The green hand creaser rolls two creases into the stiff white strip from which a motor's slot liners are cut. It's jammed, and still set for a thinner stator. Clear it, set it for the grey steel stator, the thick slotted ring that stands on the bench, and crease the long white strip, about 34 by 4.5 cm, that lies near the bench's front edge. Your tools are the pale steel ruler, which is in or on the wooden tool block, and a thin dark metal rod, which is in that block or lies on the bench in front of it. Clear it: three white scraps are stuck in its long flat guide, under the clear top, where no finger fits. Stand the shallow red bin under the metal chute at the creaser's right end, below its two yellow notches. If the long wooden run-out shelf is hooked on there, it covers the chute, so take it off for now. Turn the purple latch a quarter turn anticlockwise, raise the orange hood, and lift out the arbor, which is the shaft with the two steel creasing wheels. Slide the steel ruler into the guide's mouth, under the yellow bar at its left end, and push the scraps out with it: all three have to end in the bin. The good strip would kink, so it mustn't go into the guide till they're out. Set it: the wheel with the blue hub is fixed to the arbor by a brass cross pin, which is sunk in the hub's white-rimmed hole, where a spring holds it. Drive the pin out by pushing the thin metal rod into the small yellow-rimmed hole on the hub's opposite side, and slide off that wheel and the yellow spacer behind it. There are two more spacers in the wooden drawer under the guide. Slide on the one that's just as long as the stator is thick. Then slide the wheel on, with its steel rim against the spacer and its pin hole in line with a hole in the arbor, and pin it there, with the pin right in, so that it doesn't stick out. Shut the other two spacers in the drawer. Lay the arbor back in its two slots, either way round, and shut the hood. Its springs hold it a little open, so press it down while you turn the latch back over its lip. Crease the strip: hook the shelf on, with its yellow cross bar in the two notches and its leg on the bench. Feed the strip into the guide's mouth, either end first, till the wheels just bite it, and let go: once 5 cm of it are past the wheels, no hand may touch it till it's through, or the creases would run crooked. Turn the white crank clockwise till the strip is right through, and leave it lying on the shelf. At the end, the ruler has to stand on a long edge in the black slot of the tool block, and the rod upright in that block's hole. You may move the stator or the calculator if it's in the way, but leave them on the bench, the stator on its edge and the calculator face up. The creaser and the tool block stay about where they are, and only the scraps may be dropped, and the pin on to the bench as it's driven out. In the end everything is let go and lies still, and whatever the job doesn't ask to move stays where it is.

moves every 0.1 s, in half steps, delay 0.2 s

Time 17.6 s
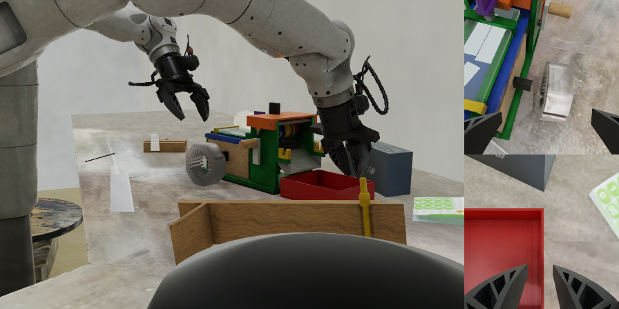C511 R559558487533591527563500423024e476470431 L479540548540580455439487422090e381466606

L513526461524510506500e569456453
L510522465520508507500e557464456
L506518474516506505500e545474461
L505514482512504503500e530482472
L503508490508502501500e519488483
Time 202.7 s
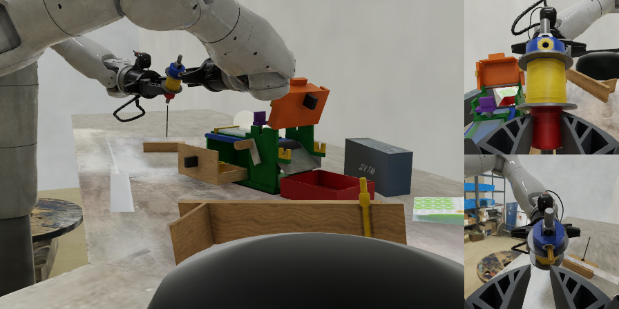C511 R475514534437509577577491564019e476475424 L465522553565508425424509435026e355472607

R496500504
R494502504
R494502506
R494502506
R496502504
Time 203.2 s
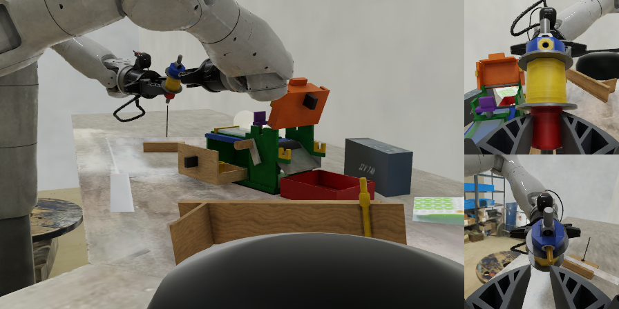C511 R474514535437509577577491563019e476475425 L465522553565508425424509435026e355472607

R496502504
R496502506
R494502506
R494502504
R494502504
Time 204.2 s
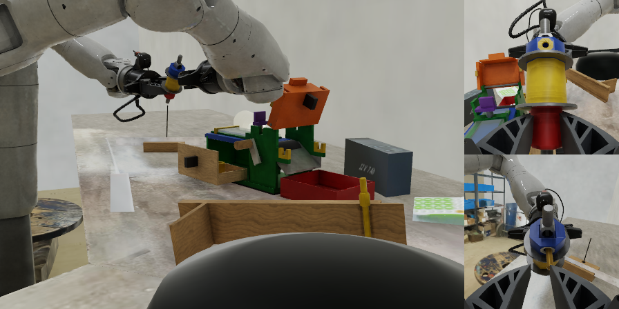C511 R473515538437509577577490563019e477475427 L465522553565508425424509435026e355472607

R494498504
R496496502
R496496502
R496494504
R496494504
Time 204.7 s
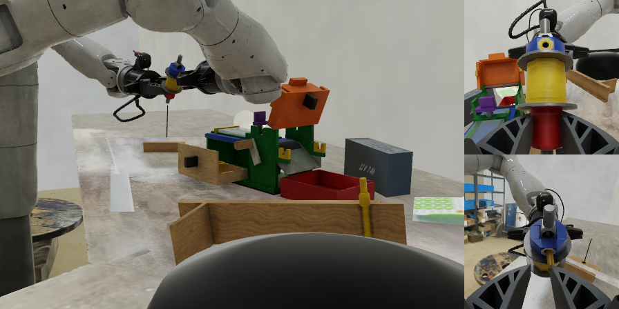C511 R472515539437508577577490563019e477475427 L465522553565508425424509435026e355472607

R496494502
R496494502
R496494502
R496494502
R494494502
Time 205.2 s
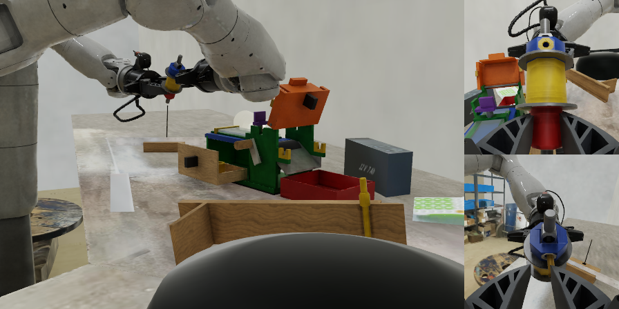C511 R471514539437509577577490563019e477475427 L465522553565508425424509435026e355472607

R494492502
R496494502
R496494502
R496494502
R496494502
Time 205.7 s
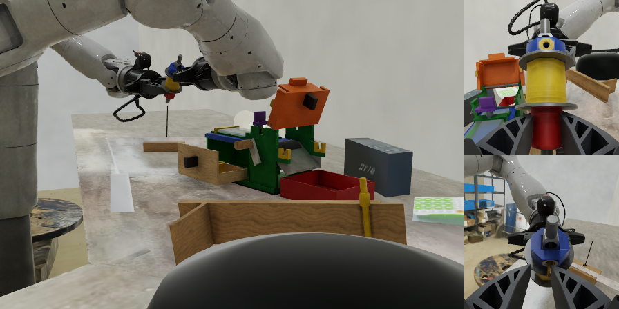C511 R470514540437508577577490563019e476474427 L465521553565508425424509435026e355472607

R498496502
R496494502
R496494502
R496496502
hold
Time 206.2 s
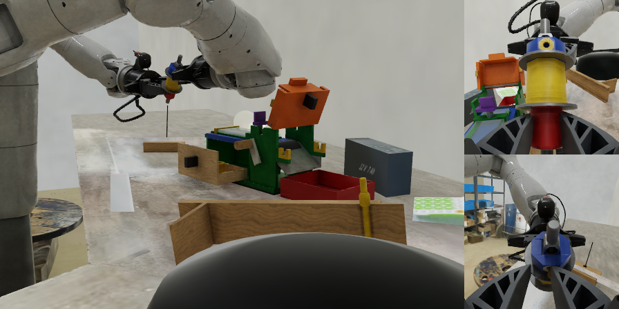C511 R469513540437508577577490563019e476474427 L465522553565508425424509435026e355472607

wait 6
R498496502
R494492506
R493490509
R491490509
R494492506
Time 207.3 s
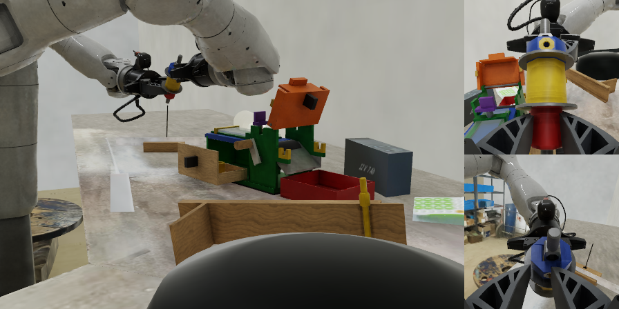C511 R468512541437509577577490563019e476473427 L465522553565508425424509435026e355472607

R496496502
R506504496
R511508489
R515514485
R515516485
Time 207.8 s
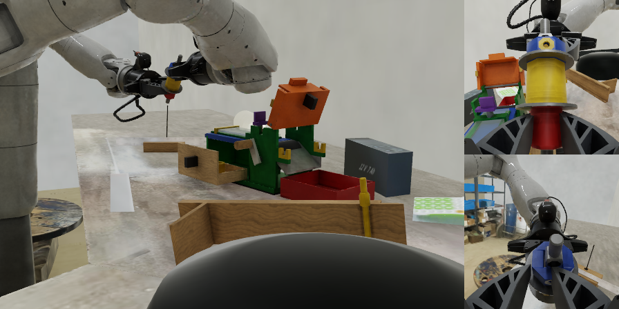C511 R468511542437509577576490564019e476473427 L465522553565508425424509435026e355472607

R513514489
R513508489500500500526
R513506487500500500526
R513504487500502502516
R511504487
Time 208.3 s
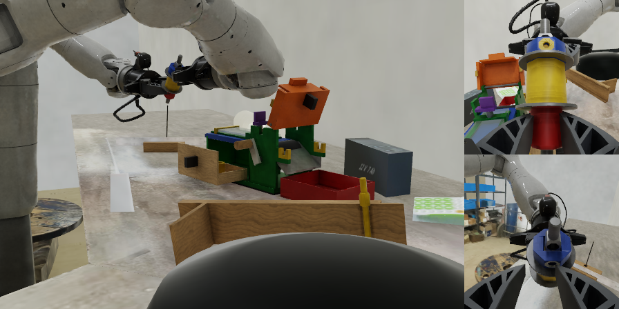C511 R470513539437509577576490564035e476474427 L465522553565508425424509435026e355472607

R511506489
R511506491
R509504491
R509504491
R509504491
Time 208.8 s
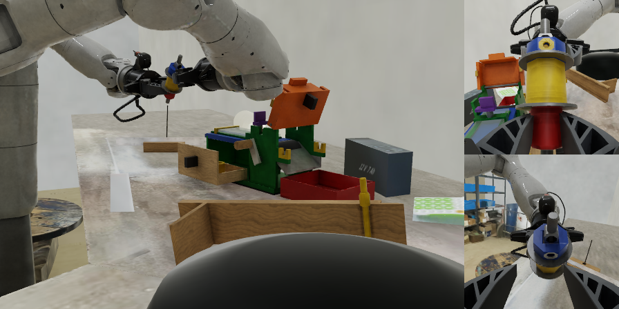C511 R472514537437508577576490564044e476475425 L465522553565508425424509435026e355472607

R507504491
R508504493
R508504493
R508502493
R508502493
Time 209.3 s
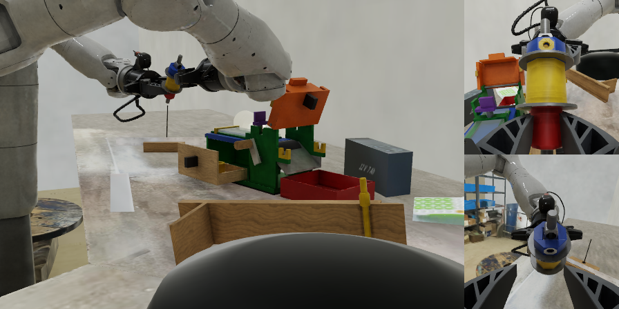C511 R474514535437508577576490564044e476475425 L465522553565508425424509435026e355472607

R508504493
R508504493
R506504494
R508504493
R507504491
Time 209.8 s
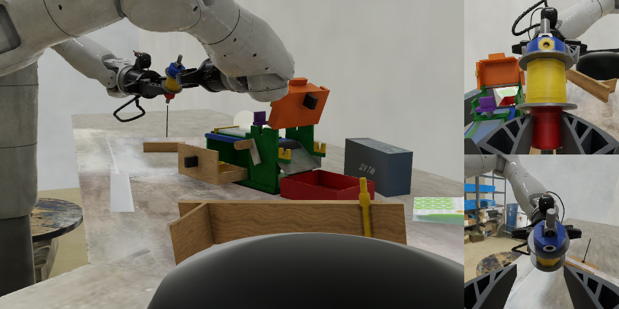C511 R475514534437508577576490564044e476476424 L465522553565508425424509435026e355472607

R506504494
R504504496
R502502498
R502502498
R502502498
R502502498
R502502498
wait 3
R531504490495504488500e496492496
R610506461485518463500e487470483
R703488416474536436500e472446468
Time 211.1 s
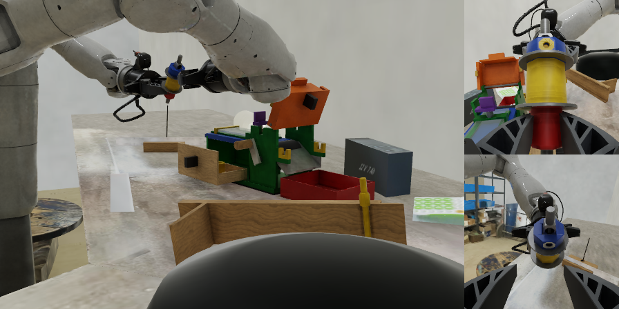C511 R476515533437510577577490563044e475475423 L465522553565508425424509435026e355472607

R752458373467548426500e463438460
R735432354470550434500e461446462
R657438385479536457500e472464474
R567466447493516482500e487486489
R515492487
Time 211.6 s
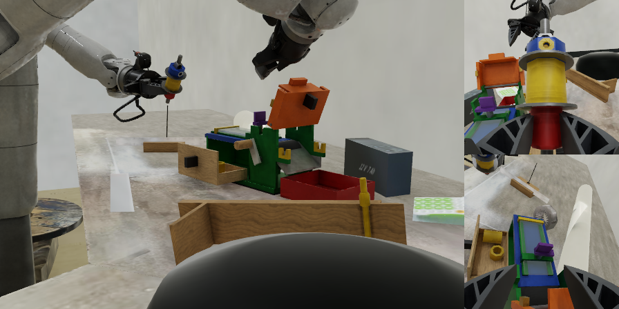C511 R524508507480552583581462544044e469465416 L465522553565508425424509435026e355472607

R500500498
hold
hold
R508504499496502500500e503498510
R522518501486504501500e512494531
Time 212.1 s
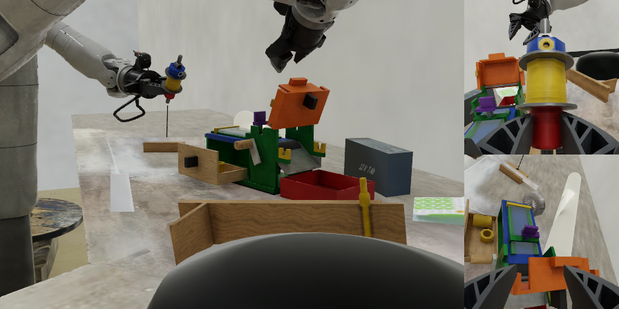C511 R529506503485554583581459541044e468463416 L465522553565508425424509435026e355472607

R538534505474504502500e522492563
R547544511464504500500e528492588
R547542519462504499500e525496601
R542532527464504496500e521502605
R532522534468502494500e515506597
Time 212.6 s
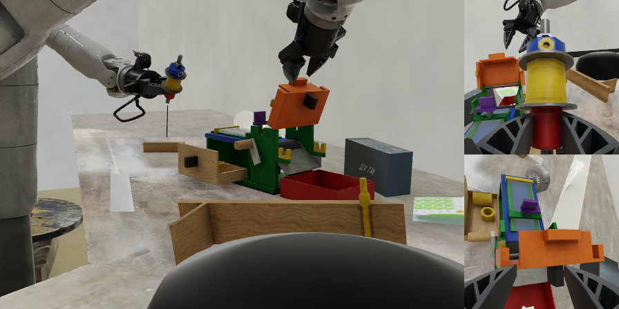C511 R537513504487569571583468546044e472462428 L465522553565508425424509435026e355472607

R520510535476500494500e507508580
R510504525486500495500e503506550
R505502512494500498500e501502520
hold
hold
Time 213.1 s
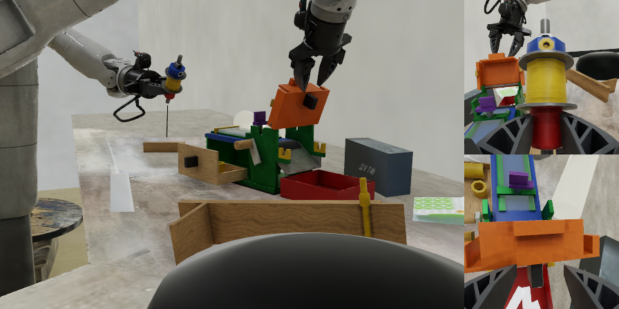C511 R542517510491583555583476550044e475463447 L465522553565508425424509435026e355472607

hold
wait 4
L504498502500498500490e502498500
L520490505498492500490e506494500
L543482507496486502490e516490501
L559474506494480502490e524486500
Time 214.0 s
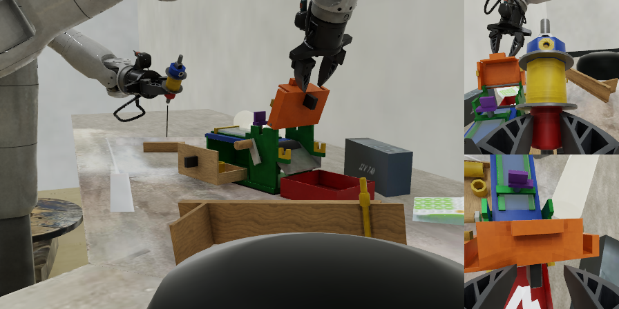C511 R542517510491583555583476551044e475464448 L466521553567508426425509434026e356471607

L571472505492476505490e534484502
L580474501490474507490e542486501
L584478494489472509490e550488503
L581488487487470511490e556490500
L579496477485472515490e562494500
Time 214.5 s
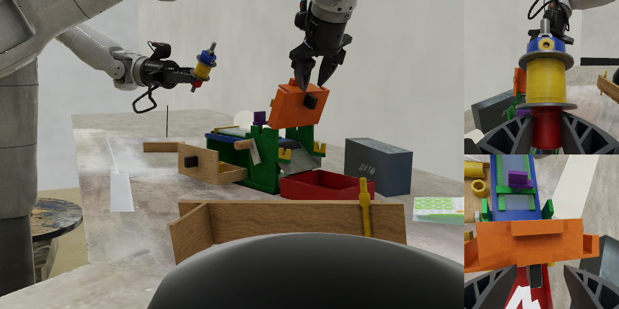C511 R542517510491583555583476551044e475464448 L484514556581506442442502419026e364468607

L570506465485474519490e566502500
L559516456485476519490e568508499
L547526449483478521490e568514497
L534536444484480525490e566520496
L522538440486484525490e560524496
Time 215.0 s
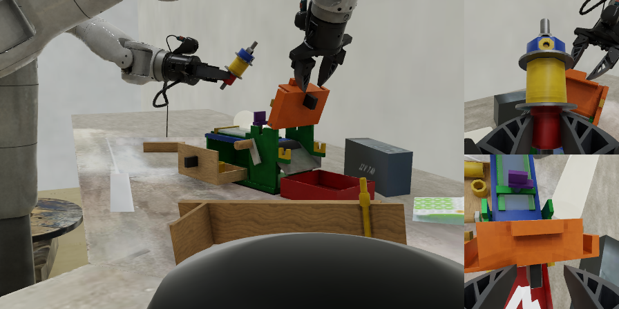C511 R542517510491583555583476551044e475464448 L503514551593513465467483407026e379468607

L510536441487488523490e554528494
L503534448489490521490e546528495
L497528454491492519490e536524496
L496522464493496515490e528518496
L496510476497498508490e516512497
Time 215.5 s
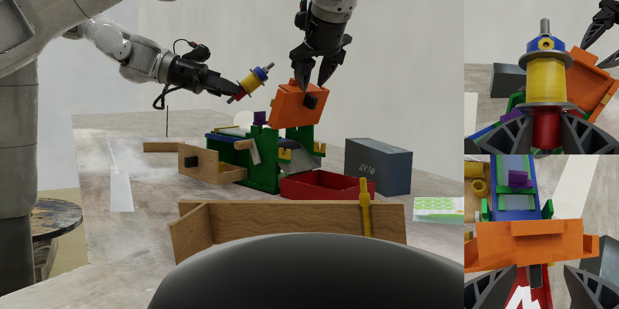C511 R542517510491583555583476551044e475464448 L507523539593530477487468406026e392473606

L497504490e506506500
L500498496
hold
hold
hold
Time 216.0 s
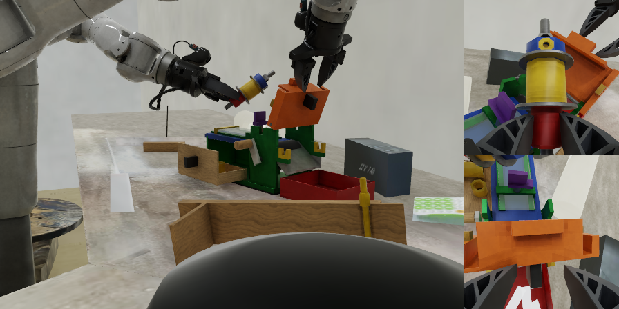C511 R542517510491583555583476551044e475464448 L506525535591534478490465407026e396476605

hold
L512498505498496500490e508502497
L537498516496484506490e531504488
L566502522493470515490e561508476
L581504513485464521490e584516462
L576514491478460530490e595526450
L556524466470460538490e596536439
L530534436465468544490e590542434
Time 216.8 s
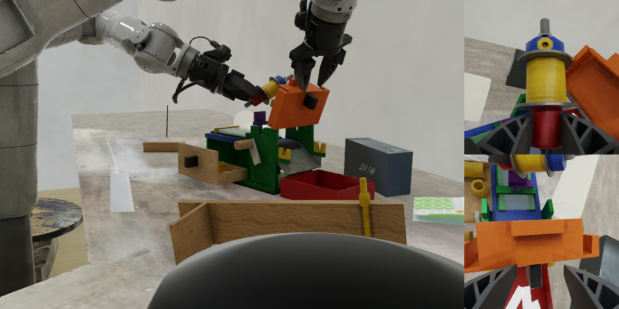C511 R542517510491583555583476551044e475464448 L519526540589545496517458411026e407478599

L507540421463474545490e574542435
L491536422468482538490e556536444
L488524443480492525490e534524464
L494510474493498511490e515512483
L500502494
